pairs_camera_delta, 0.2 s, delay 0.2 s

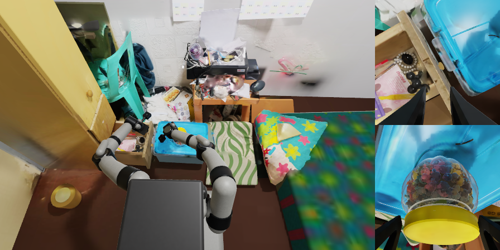R -69 66 1390, 31 35 88, -53 -71 46, 86. L -284 34 1366, 20 23 95, 84 46 -29, 27. Camera 1327, 0 -54 -84

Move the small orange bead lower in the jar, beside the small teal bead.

R: position x=-1 y=+3 z=+5 rotation rx=-0.1 ry=-0.3 rz=-0.3 grip=-10 | L: position x=+0 y=+0 z=+0
